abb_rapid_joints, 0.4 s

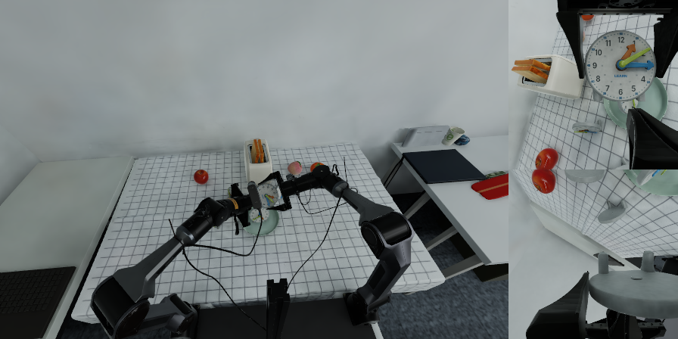R joints 16 101 -78 68 64 45, 335 -4 230, 3 89 -46, -82 -24 -51, 92. L joints -39 75 -63 0 35 44, 299 57 249, 56 -44 -70, -83 -24 -51, 0. Camera -112 53 874, 67 -2 -74, -6 -100 -2
T_ROB_R: MoveAbsJ [16.0,101.3,-77.6,68.2,63.7,45.2], vmax, fine, tool0;
T_ROB_R: g_MoveTo 92.3;
T_ROB_L: MoveAbsJ [-38.9,75.4,-63.5,0.4,35.5,44.2], vmax, fine, tool0;
T_ROB_L: g_MoveTo 0.0;

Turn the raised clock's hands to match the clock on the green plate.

T_ROB_R: g_MoveTo 78.1;
T_ROB_L: MoveAbsJ [-32.6,87.2,-77.5,-33.6,51.4,65.2], vmax, fine, tool0;
